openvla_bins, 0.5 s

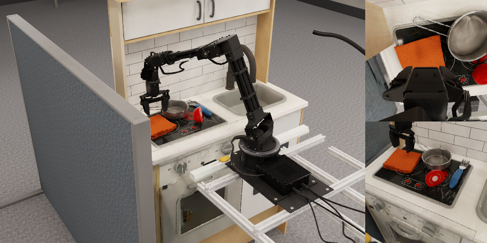R -85 -38 1448, 5 89 45, 90 -23 37, 52. Camera 755, -1 -87 -50

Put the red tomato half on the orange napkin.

174 108 131 134 170 154 232
